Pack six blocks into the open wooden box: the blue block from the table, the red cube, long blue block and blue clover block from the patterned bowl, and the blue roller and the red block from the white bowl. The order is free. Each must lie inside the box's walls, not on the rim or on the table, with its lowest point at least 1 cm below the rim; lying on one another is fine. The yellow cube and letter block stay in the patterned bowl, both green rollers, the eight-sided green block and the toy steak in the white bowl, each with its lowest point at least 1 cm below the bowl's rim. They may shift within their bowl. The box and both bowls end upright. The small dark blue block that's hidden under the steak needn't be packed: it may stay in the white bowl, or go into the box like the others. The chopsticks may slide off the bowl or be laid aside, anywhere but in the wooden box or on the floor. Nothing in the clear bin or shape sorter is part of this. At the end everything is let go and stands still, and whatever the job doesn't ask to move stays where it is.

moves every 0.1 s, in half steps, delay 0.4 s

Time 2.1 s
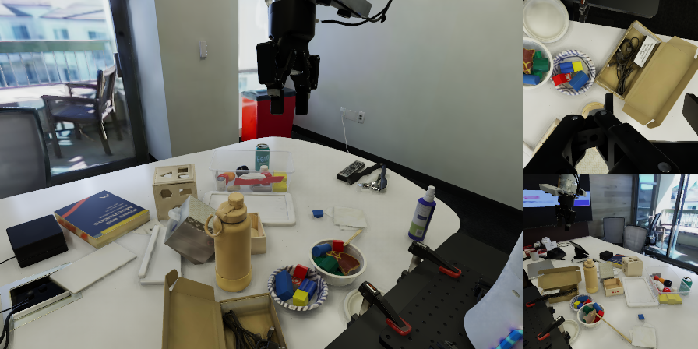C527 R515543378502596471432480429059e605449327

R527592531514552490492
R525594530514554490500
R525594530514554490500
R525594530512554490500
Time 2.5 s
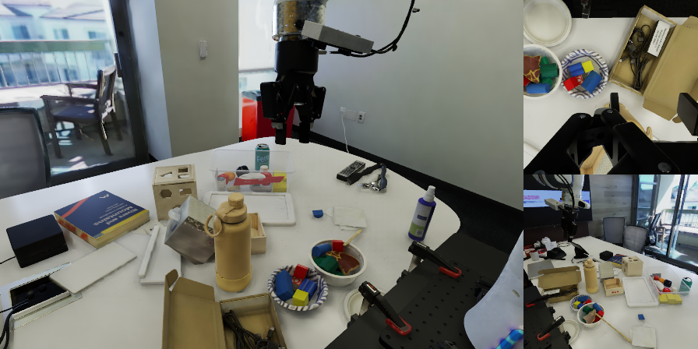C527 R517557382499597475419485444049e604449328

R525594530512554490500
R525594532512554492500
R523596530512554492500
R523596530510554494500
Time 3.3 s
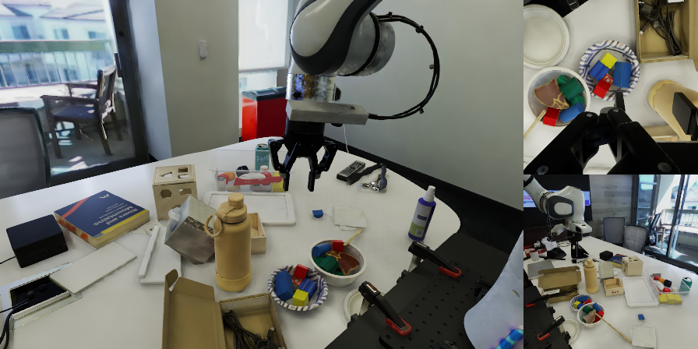C527 R522585390495599486400494493050e596450335

R519598528506550498500
R519598528506546498500
R517598528504536498500
R516600526502528498500
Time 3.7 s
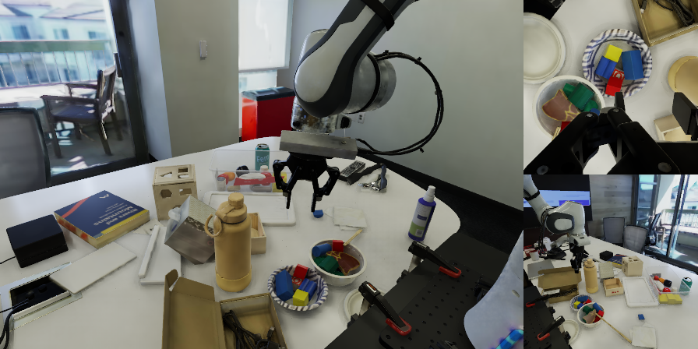C527 R525601394494600493403495522050e588452344

R514596526502518500500
R513592530500512500500
R507584530500508500500
R503574528
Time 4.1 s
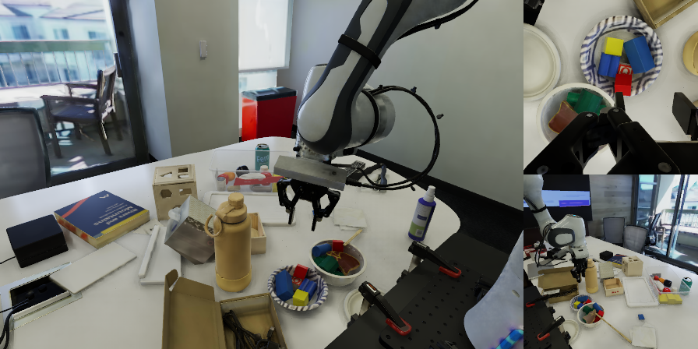C527 R528613396493600496407495537050e581456352

R498554522
R496544520
R496536518
R494532516
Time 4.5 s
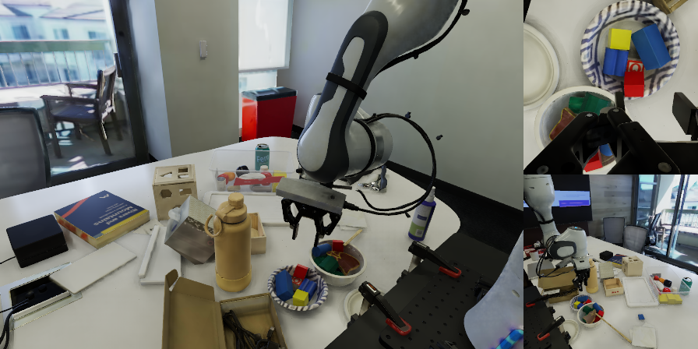C527 R531625399494600497409496541050e574462362

R494524512
R494522510
R494520510
R494520508
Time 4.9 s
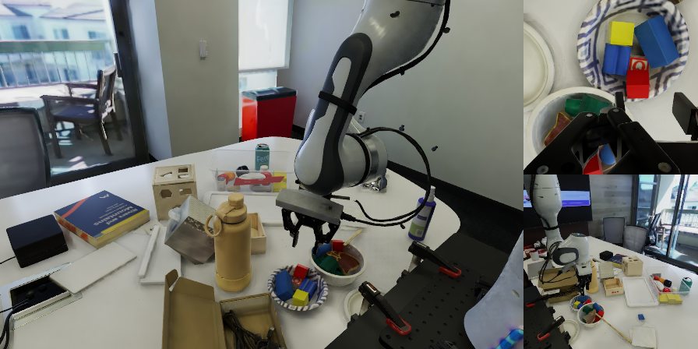C527 R531631400495600497409496542050e570467367

R494518508
R494518508
R494518508
R496514508
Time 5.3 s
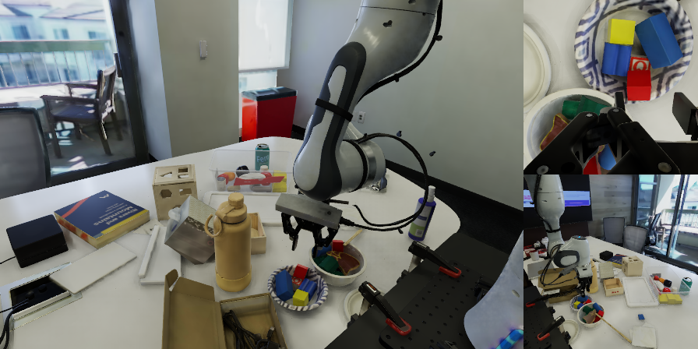C527 R531633400495600497409496542050e569469369

R496510508
R496506508
R494504508
R494502508
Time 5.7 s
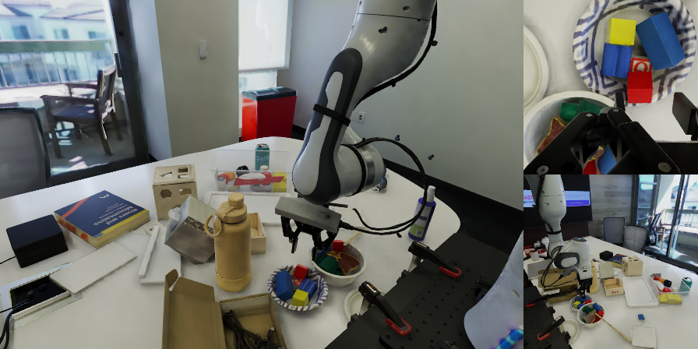C527 R531636400495600497409496542050e568471371

R496502506
R498502506
R498502504
R498500504
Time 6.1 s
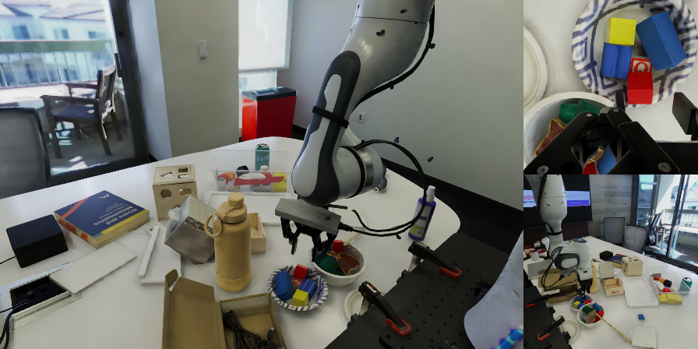C527 R531636401494600497409496542050e567471371

R498500504
R498500504
R498500504
R498500504
R498500504
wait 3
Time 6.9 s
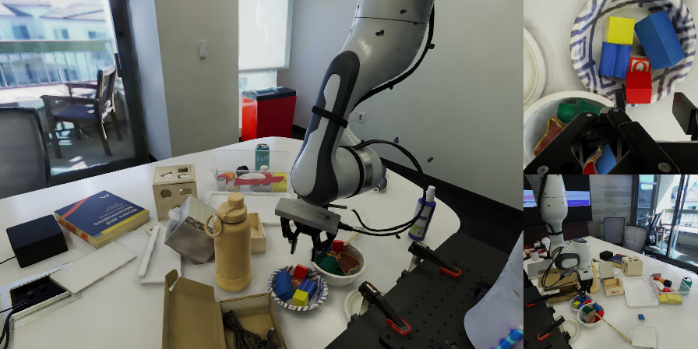C527 R531636401494600497409496542050e568472372

hold
hold
R502516498500500500491
R506528496502500500491
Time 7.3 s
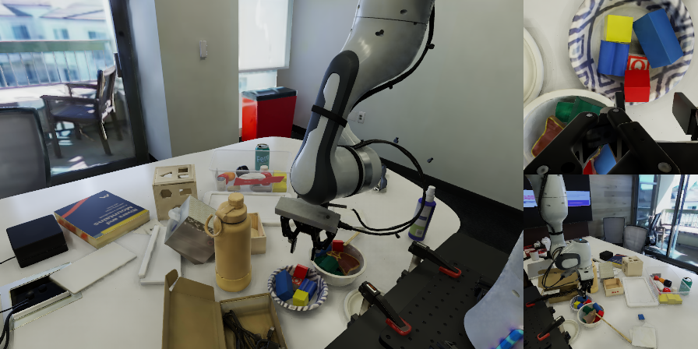C527 R530636401493600497409495542050e568472372

R506540496502500502492
R504546496
R500544498
R498542500
R496528502
R496524502
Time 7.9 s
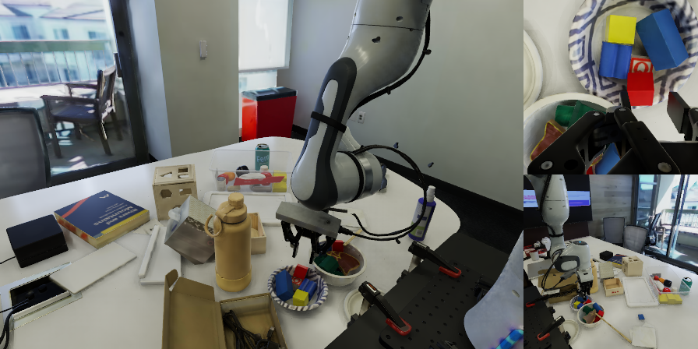C527 R531640401493600498409495541040e566475375

R496520502
R496520502
R498516502
R498516502
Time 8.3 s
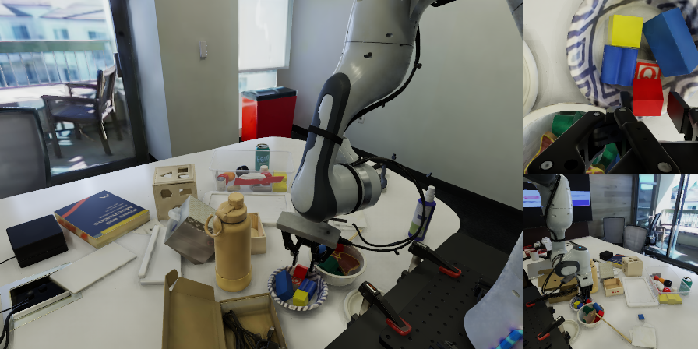C527 R531645400493600497409495542040e564479378

R498516502
R498518502
R498514502
R498510502
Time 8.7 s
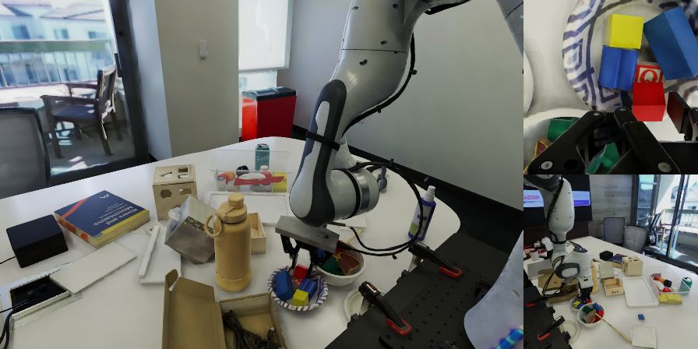C527 R531648400493600497409494542040e563482380

R498504502
hold
hold
R500500500500500500460
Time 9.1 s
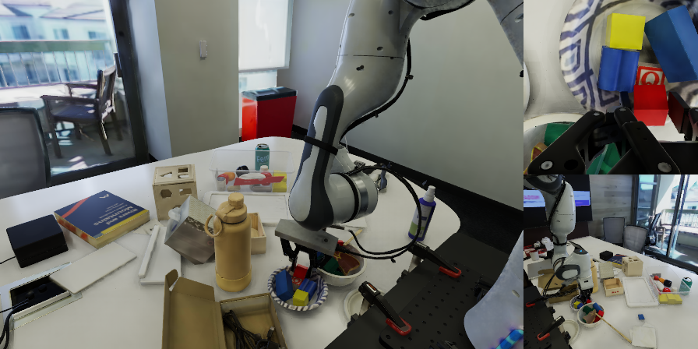C527 R531650400493600497409495542040e563484381

R502500500500498500460
R502500500500498500462
R502500498500500500470
R502500498500500500470
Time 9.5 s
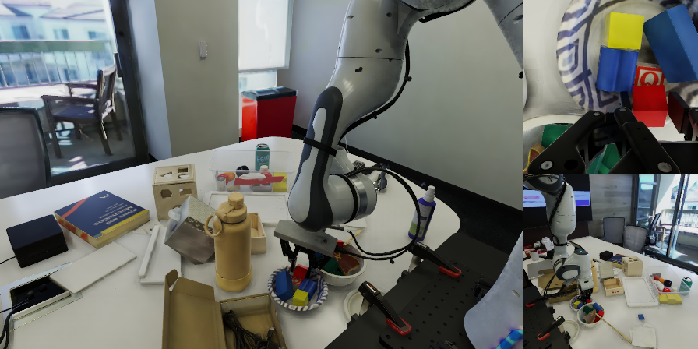C527 R530650401493600498409494542038e562484381

R502500498500500500470
R502480490
R500462484
R492436486500496500490
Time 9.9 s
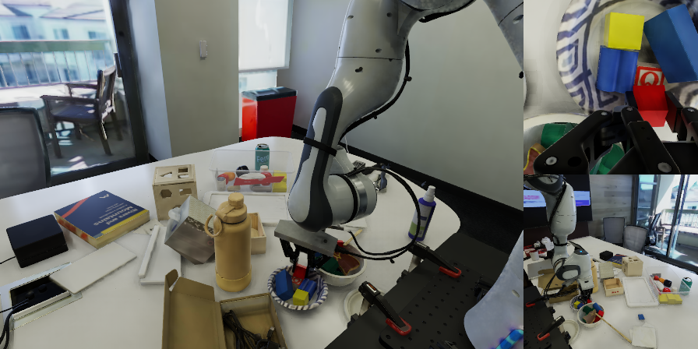C527 R530650401492600498409494541031e563484381

R484414488500490500490
R484406502502476500490
R484406514502462502490
R488418520502452502490
R494432522502448504490
R498446524502446504490
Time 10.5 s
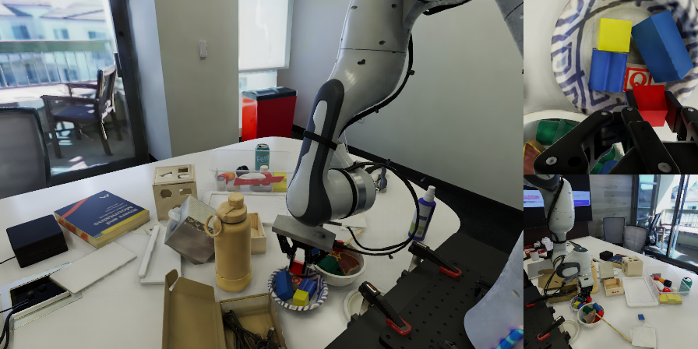C527 R527644401491600498408492538030e564480378

R500456524502446504490
R496462526502446504490
R491464528504444504490
R487466528504444504490
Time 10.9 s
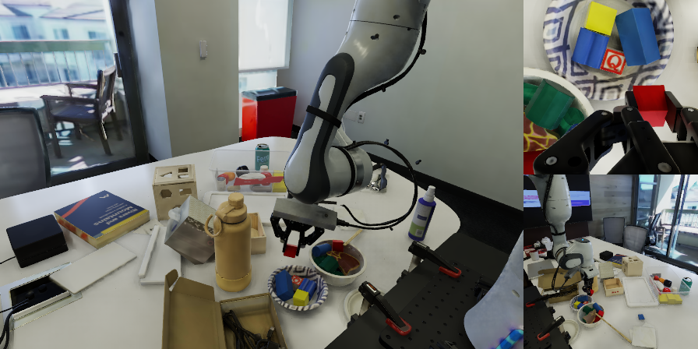C527 R523635406487599499402488514030e569473375

R487466530504444504490
R487468530506446504490
R487470530506446504490
R487472530508444502490
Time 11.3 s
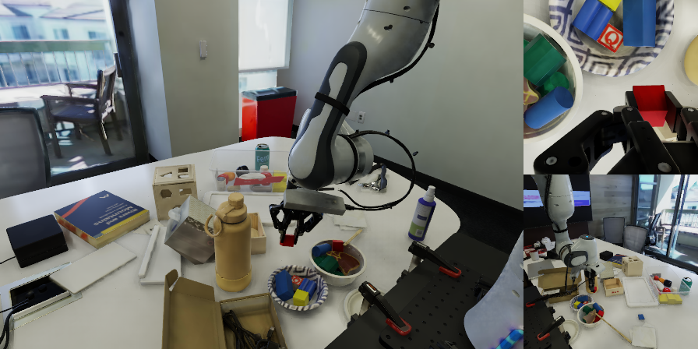C527 R521631411484599498402484488030e575472378

R485476528508444502490
R481480530508444504490
R479484530508444504490
R477488530508446504490
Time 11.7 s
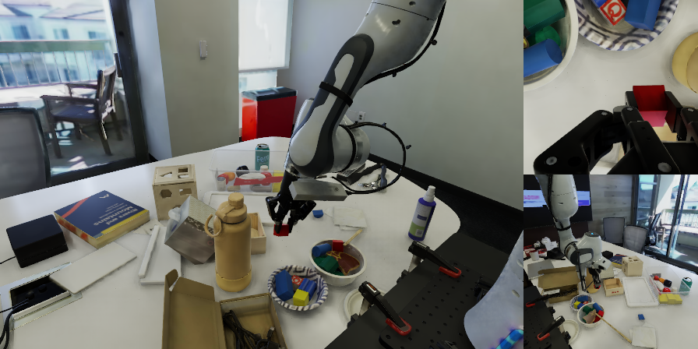C527 R518627417480598497410481462030e580472380

R477492530508446504490
R475496530508446504490
R473498531508444504490
R471500531510444504490
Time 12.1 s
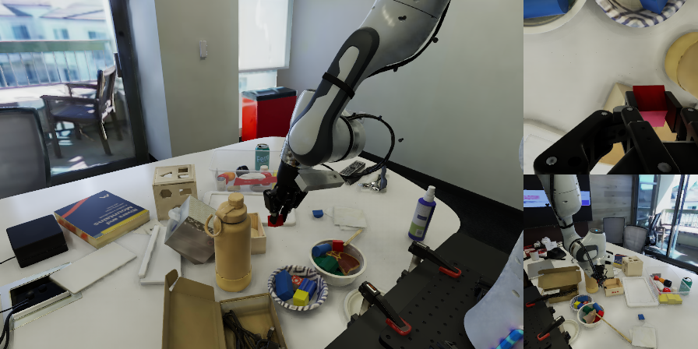C527 R514623422477597497424480438030e584472382

R469502531510444504490
R469506529510446504490
R467508529510446504490
R467512527512446506490
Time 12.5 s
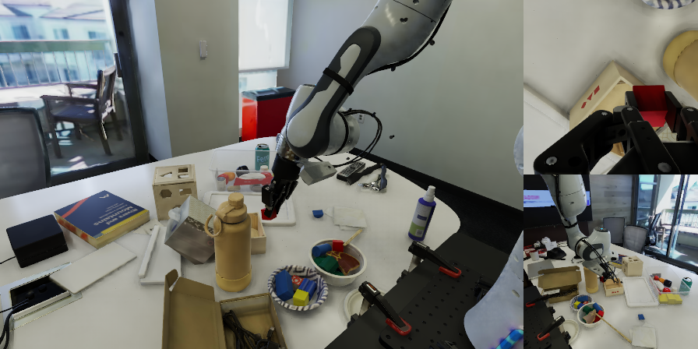C527 R510622427474597496444482419030e587475386

R467514527512446506490
R465518527512446506490
R465520527514446504490
R461526527514446504490
